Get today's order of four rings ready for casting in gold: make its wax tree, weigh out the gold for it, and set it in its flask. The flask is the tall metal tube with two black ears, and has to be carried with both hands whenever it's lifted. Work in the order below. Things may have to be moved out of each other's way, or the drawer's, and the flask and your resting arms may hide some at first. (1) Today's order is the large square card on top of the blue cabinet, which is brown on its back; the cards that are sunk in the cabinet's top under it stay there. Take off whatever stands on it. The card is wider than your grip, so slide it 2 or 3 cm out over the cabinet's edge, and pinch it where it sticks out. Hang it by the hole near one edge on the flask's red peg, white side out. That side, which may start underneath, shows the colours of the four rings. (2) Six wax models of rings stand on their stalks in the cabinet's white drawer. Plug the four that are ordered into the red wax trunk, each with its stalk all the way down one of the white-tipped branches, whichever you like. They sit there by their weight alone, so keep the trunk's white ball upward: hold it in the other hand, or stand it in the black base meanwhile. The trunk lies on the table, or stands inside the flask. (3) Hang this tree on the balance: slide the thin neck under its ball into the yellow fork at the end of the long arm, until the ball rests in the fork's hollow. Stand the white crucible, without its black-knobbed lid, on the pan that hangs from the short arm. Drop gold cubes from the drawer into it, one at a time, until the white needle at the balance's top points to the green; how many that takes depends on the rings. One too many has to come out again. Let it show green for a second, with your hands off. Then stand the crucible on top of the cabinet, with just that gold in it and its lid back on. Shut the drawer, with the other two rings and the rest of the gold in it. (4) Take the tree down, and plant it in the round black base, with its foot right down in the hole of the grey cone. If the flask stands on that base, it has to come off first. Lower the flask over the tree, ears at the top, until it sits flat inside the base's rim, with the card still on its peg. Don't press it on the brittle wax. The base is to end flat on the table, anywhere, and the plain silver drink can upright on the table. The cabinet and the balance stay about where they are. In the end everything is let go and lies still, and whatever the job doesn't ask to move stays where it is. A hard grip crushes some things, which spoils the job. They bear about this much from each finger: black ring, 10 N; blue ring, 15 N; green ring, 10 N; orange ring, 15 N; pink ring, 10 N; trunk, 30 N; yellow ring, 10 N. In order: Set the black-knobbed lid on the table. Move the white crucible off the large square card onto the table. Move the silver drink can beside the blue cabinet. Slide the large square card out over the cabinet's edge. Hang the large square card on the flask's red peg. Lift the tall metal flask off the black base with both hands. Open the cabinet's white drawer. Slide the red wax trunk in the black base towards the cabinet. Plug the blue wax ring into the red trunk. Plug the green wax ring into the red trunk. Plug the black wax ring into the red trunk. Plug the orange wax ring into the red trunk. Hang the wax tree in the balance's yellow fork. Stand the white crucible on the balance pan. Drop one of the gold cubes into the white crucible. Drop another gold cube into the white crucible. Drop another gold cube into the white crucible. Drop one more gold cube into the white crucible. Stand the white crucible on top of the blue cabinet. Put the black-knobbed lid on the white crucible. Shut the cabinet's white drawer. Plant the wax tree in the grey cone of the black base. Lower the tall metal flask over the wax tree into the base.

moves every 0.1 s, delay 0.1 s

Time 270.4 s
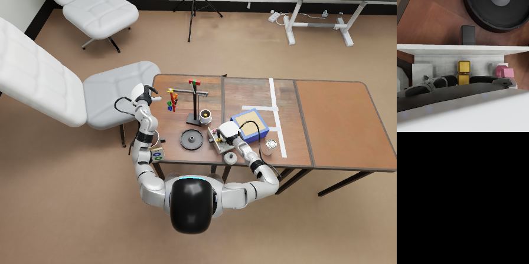C561 R530759385464593502461483591017e569709312 L451709420562564545445495583021e442704337

R499488498
R499482498
R499477501
R500471503
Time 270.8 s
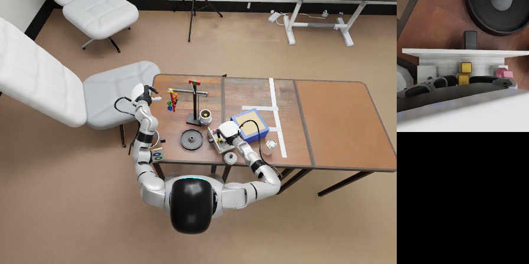C561 R530757384465594501460484590017e571707311 L451709420562564545445495583021e442704337

R500466504
R496461508504502506490
R495461513506504510490
R494465517504506512490
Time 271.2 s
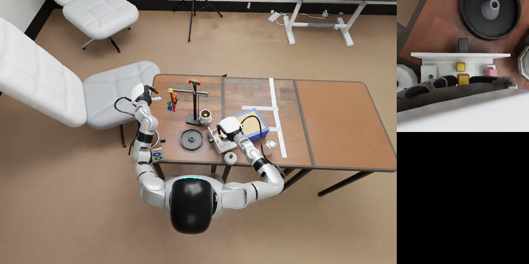C561 R529747385463593503462482591017e572704311 L451709420562564545445495583021e442704337

R493469519502508512490
R490474522498511514490
R489478524495514515490
R488481525493517515490
